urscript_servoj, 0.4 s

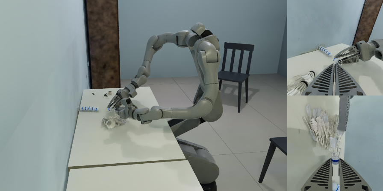R joints 14 -60 -134 -114 0 -16 -22, 584 -70 50, 69 57 -44, 44 15 89, 20. L joints 73 23 4 -96 -18 18 -54, 544 32 79, 48 -85 -23, -83 -52 17, 2. Camera 543 1784 816, -10 -93 -34, -99 10 0
servoj([0.2490, -1.0466, -2.3421, -1.9813, 0.0009, -0.2771, -0.3889]) # right
rq_move(213) # right
servoj([1.2699, 0.3980, 0.0656, -1.6819, -0.3103, 0.3079, -0.9391]) # left
rq_move(251) # left

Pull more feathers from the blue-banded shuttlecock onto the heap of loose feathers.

servoj([0.2327, -1.0470, -2.3409, -1.9753, -0.0011, -0.2740, -0.4222]) # right
rq_move(255) # right
servoj([1.3567, 0.4480, -0.0074, -1.7412, -0.3481, 0.3101, -0.9795]) # left
rq_move(252) # left
